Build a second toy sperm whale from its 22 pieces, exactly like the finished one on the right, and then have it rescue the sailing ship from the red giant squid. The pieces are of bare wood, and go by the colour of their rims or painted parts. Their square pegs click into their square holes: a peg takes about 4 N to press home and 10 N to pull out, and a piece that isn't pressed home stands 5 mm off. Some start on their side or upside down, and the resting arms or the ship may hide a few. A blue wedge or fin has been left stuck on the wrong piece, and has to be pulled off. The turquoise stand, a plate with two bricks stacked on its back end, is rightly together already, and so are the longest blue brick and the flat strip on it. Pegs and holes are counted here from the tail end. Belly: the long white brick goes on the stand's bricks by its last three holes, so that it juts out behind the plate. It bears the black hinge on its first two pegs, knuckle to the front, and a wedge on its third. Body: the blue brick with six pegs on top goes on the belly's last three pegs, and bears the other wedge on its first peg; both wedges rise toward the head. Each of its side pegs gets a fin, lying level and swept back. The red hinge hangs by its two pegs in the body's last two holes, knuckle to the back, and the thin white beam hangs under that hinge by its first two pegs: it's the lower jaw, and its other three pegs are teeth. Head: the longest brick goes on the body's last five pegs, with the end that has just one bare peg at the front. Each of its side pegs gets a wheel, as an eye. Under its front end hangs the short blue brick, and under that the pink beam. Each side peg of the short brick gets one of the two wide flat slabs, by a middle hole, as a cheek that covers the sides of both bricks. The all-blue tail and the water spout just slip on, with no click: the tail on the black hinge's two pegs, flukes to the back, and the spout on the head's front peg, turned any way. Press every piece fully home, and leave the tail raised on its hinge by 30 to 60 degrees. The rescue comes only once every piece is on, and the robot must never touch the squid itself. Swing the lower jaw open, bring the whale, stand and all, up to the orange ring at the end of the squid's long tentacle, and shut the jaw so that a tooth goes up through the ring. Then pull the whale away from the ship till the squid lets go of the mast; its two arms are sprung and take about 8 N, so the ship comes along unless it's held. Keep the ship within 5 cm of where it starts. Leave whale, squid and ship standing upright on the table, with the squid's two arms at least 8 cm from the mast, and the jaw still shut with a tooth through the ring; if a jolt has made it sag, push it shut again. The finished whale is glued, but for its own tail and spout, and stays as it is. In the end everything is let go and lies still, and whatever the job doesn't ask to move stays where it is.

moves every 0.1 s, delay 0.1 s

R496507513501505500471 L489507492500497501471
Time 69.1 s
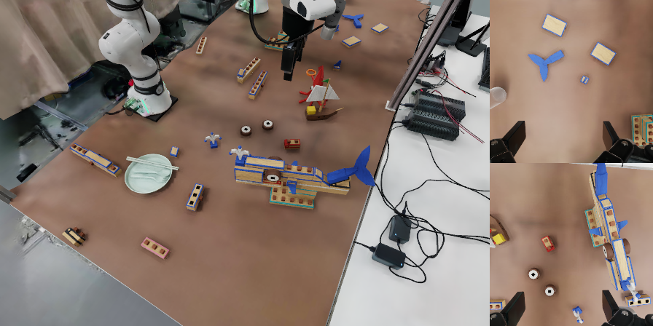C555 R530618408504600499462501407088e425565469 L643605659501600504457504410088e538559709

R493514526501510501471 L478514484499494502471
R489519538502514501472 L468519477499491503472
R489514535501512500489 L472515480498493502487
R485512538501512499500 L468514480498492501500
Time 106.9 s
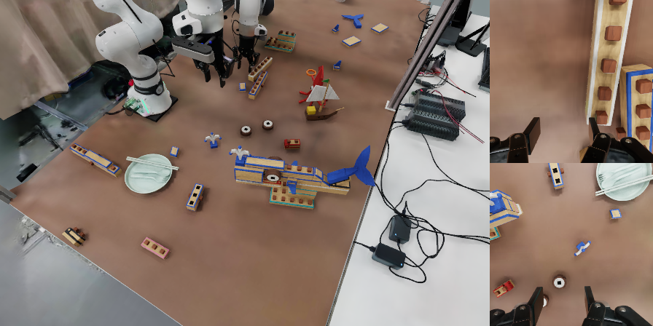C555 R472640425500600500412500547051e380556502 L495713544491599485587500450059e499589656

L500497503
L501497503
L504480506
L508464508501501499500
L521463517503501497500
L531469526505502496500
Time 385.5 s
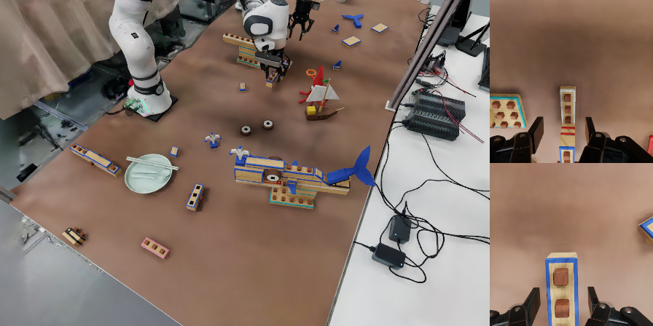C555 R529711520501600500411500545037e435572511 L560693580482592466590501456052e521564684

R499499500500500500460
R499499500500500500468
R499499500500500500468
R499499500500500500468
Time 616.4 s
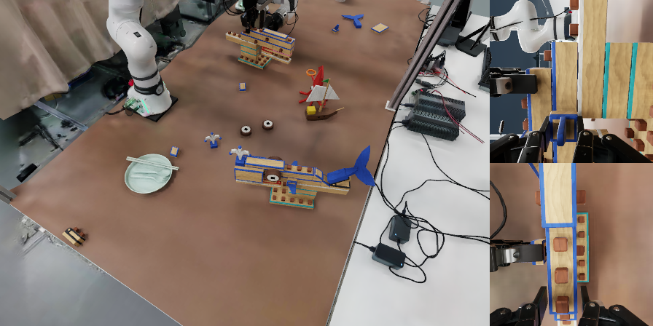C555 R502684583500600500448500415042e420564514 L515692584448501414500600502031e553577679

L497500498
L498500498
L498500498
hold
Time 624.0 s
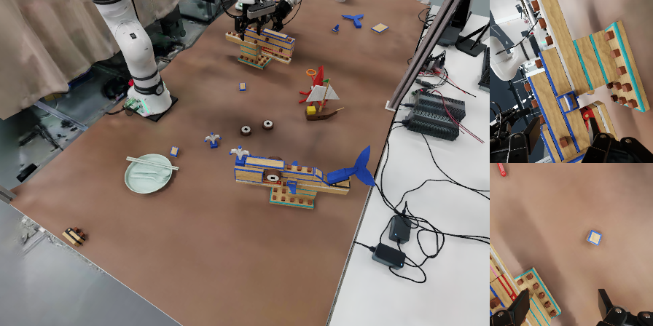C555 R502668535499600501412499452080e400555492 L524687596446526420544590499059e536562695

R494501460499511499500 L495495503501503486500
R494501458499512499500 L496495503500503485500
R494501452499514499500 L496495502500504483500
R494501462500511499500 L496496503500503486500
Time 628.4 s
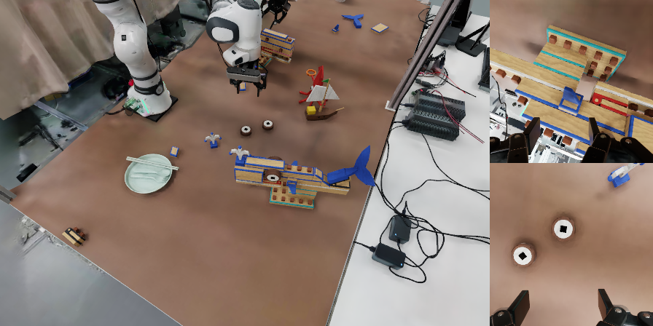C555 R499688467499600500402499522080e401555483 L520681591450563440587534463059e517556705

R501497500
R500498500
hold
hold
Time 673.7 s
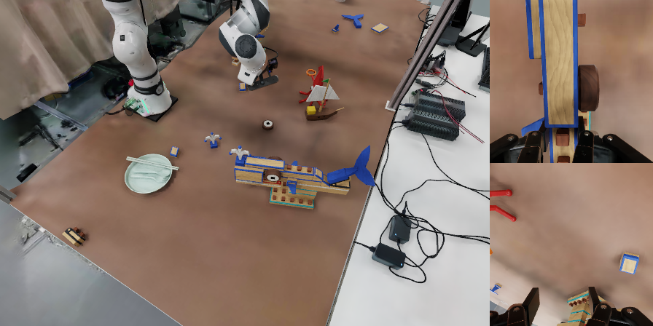C555 R516685500521575563406534492060e415558485 L502681581498600501411498546032e523563687

R495491498499498497500 L505484506
R495491498500498497500 L505484506
R495492498500499497500 L505485506
R494494499 L504487506
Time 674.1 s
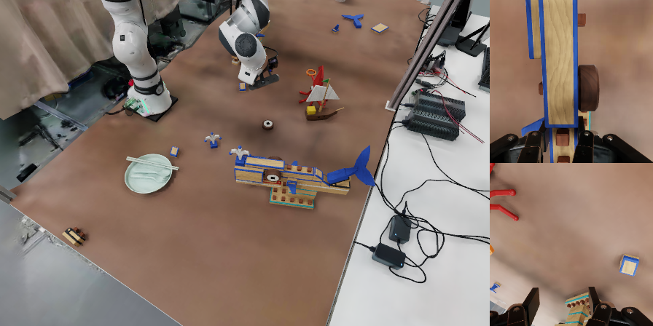C555 R517684499522575563407536490060e414558485 L503679581499600500411499546032e522562689

R493498500 L503492506
R494500501 L501496504
R497501501
L499502499
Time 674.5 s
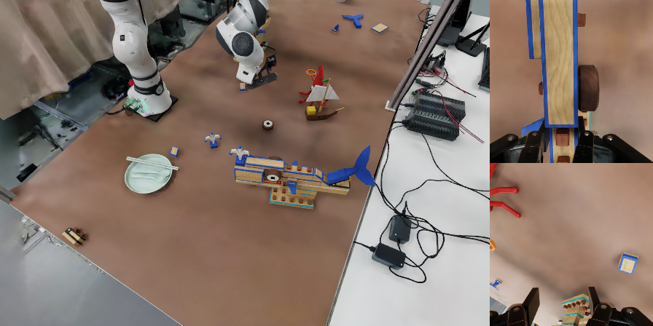C555 R515683499522574563408537490060e412558485 L503676583501600500411501546032e521561691

R501502500 L499503497
R502502499 L499502497
R502501499 L499502497
R502501500 L499502497
L499502497
L499502497
L499502497
L499501496
L499500496
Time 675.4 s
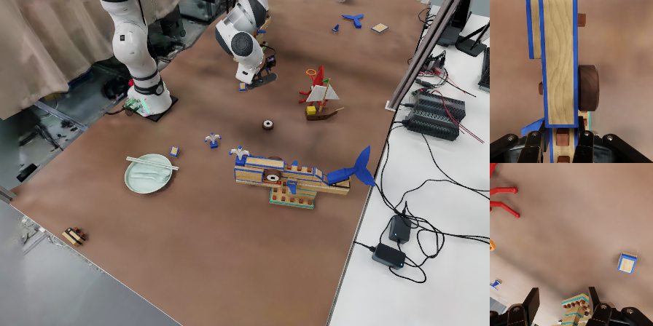C555 R515683499523574563408537490060e412557485 L503677583501600500411500546032e521561691

L499499496
L500499496
L500499498
hold
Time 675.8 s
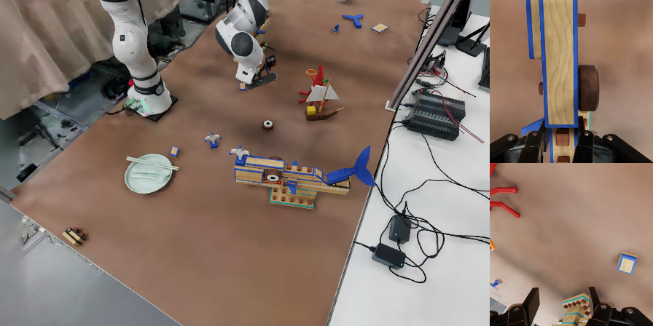C555 R515683499523574563408537490060e412557485 L503677582500600500411500545032e521561691

hold
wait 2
R501501494495494497500 L497500502500508500490
R501502489490489494500 L495500503500516500490
R501501484487484491500 L493500504500523500490
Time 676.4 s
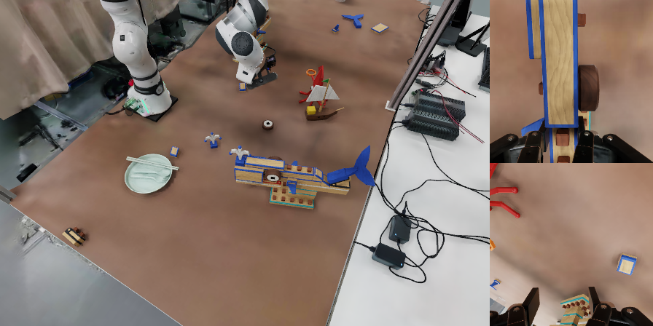C555 R515683497521577560410539482060e412557485 L503677582500600500416500554032e521561691

R502500483485482489500 L490500506500526500490
R501499482485480489500 L489500507499527500490
R500498482485479489500 L489500508499526500490
R499496483486479489500 L491501509499526500490
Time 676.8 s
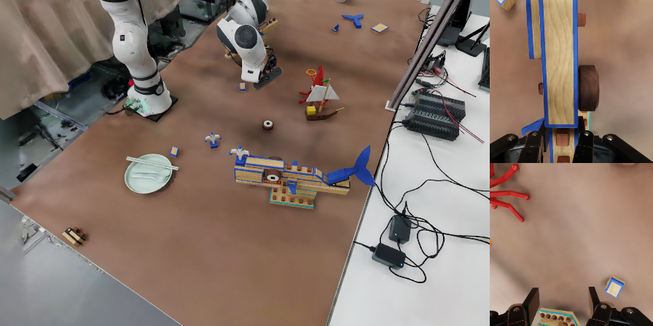C555 R516685492519584552420544459060e412557485 L500677583499600500434500575032e521561691

R499495483487478490500 L492501510499526500490
R499495483488477490500 L494501510499526500490
R498494482488477491500 L494501510499526499490
R498495480489477491500 L495501511499526499490
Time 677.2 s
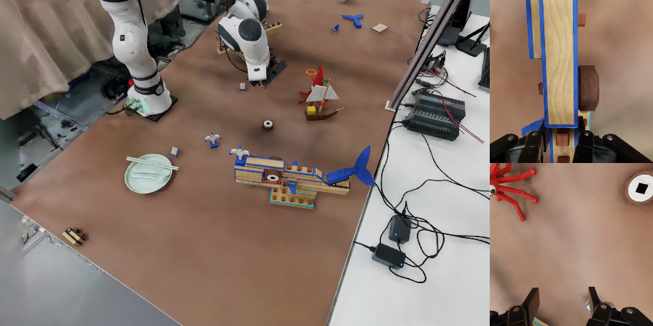C555 R516685487517588545434544439060e412557485 L498677584499600500454499589032e521561691

R498495478489476492500 L495500511499526499490
R497495478489476493500 L495500511498527499490
R498496477489475494500 L495500511498527499490
R498497477490475494500 L495500511498526499490
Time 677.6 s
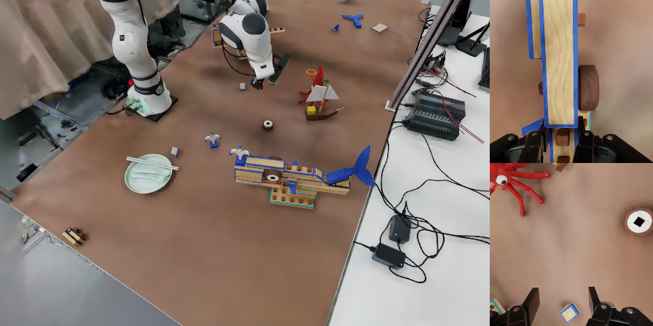C555 R516684481513592537457539418060e412557485 L494677585498600501485499599032e520561691

R498497477491475495500 L496499512498526498490
R498498477491475496500 L496499512498526498490
R497499477491474498500 L497499513498526498490
R497500477491474499500 L497498513498526498490
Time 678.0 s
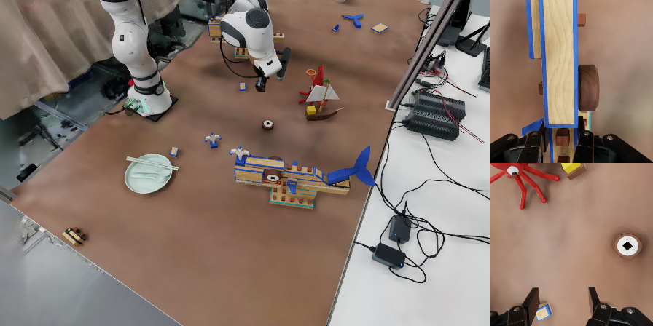C555 R516683475511595530482532407060e412558484 L492677586497600501514499599032e520560691

R498502476492474499500 L498498513498526498490
R499503476492474500500 L498498513498526497490
R498503475492473501500 L498499512498526497490
R498504475491473501500 L499509512498522497490
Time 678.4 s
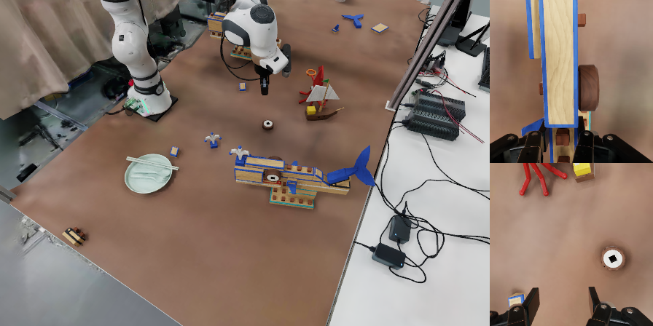C555 R516683469506597523508523403060e413558484 L489677587497600501541500591032e519560692

R499504475491473501500 L500519511498518498490
R499506475491474501500 L503521510498511498490
R498507475492474501500 L505520507498506497490
R498509475492474502500 L505517504498503498490
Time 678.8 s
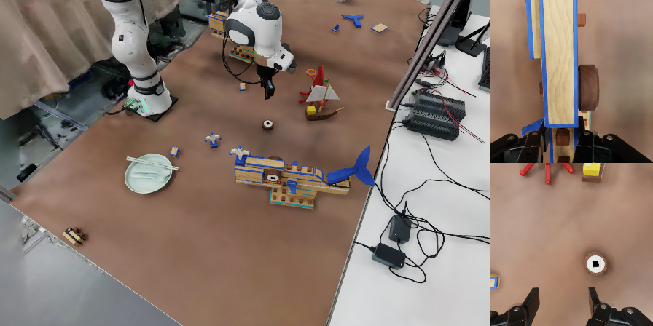C555 R517684464503599516531514406060e415559484 L489681589498600501551501586032e519560692

R498511474491474501500 L504515502498502498490
R499512475491475501500 L503512501
R500512477492478501500 L504509501
R500511479493481501500 L504507501
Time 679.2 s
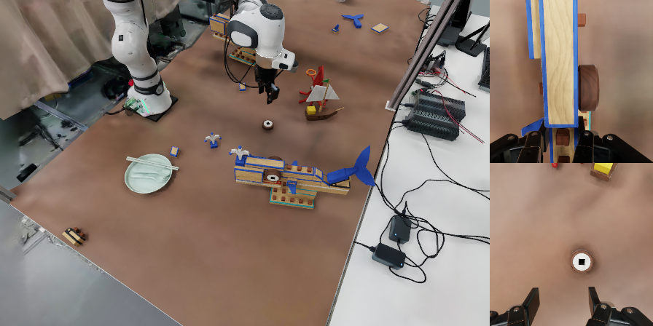C555 R516687458500600507555506417060e418559484 L489684590497600500552501585032e520561691

R501508484495487501500 L504505501
R501507485496489501500 L503505501
R501506485496490500500 L503505501
R500507484496489500500 L503504502
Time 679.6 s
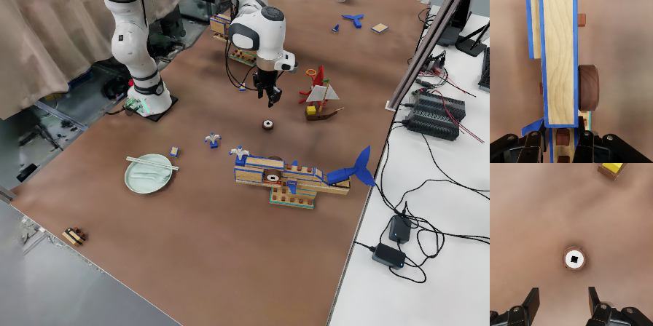C555 R517688455500600504564503424060e419560484 L489684590498600500553501585032e521561691

R500507484496489500500 L502503502
R498508485496489501500 L501502502
R498507488497492501500 L501502502
R498505491497495501500 L501501502
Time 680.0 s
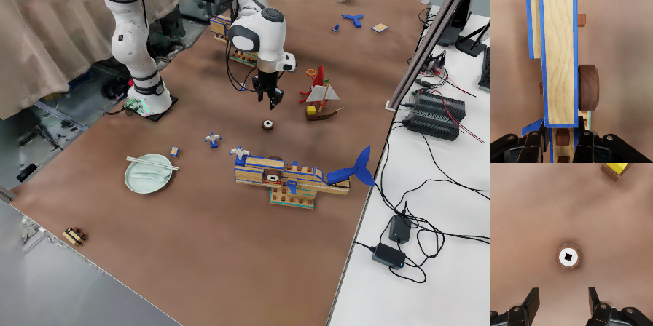C555 R517690453501600501571501429060e420560484 L489685589499600499553501585032e521561691

R498504493498498501500 L502501502
R497503494 L501501502
R497503494 L501501502
R497503494 L501501502
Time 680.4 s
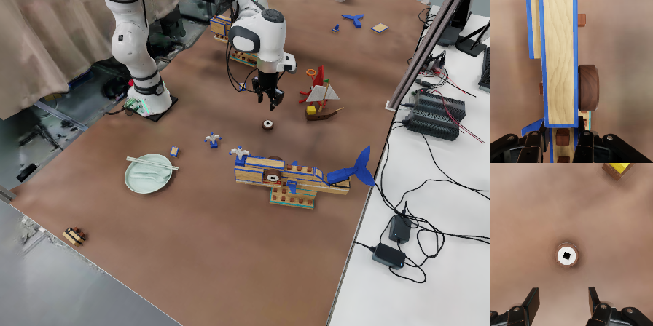C555 R517690452500600500572500430060e421561484 L489685589499600499552501585032e521561691

R498503495 L501501502
R498502496 L501501502
R499501498 L501501502
L501501502
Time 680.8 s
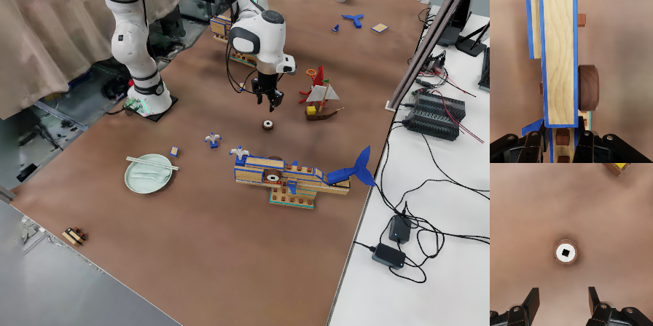C555 R516691451500600500572500430060e421561484 L489685589499600499552502585032e521561691

L501501502
L501501502
L501501502
L501501502
L501501502
L501501502
L501501502
R504503505499507502520 L501501501
R507506508497514504520 L500500500
